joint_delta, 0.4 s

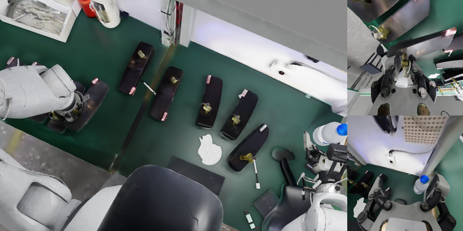R joints -86 -76 121 -128 -50 -26 60, 458 -347 270, 94 24 -25, 25 -97 -1, 120. L joints 103 57 -73 -131 -119 29 -5, 238 366 151, -6 2 -100, 89 -44 -6, 15. Camera 187 2 1227, 15 7 -99, 41 -91 0

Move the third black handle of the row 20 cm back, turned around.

L520498463547693498389485
